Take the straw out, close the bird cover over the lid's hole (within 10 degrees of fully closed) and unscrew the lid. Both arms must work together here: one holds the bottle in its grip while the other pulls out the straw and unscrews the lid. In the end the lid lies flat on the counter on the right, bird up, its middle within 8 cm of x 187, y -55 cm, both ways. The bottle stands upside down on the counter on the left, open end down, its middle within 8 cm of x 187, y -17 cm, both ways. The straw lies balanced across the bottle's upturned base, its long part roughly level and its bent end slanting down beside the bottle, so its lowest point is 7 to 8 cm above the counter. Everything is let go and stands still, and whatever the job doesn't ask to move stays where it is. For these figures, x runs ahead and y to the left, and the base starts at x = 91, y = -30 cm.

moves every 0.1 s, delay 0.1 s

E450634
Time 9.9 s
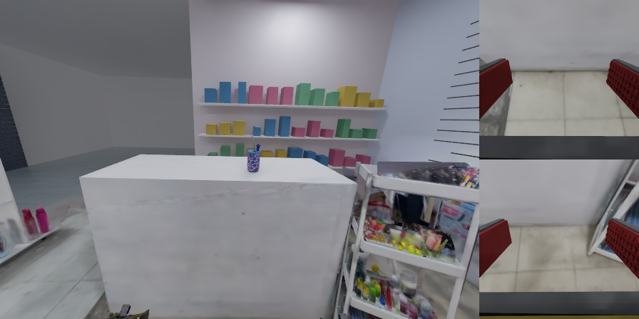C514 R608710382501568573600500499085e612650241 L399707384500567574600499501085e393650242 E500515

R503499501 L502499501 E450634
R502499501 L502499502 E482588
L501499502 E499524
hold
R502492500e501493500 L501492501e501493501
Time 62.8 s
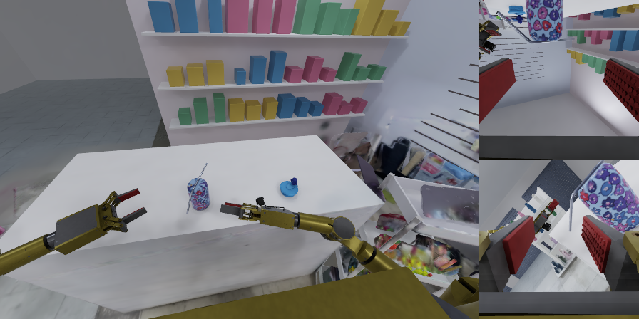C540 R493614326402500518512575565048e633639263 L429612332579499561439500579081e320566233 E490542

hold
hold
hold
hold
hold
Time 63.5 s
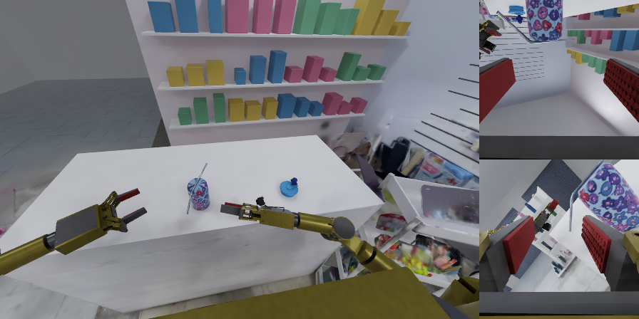C540 R493614326402500518512575565048e633639263 L429612332579499561439500579081e320566233 E490542

done
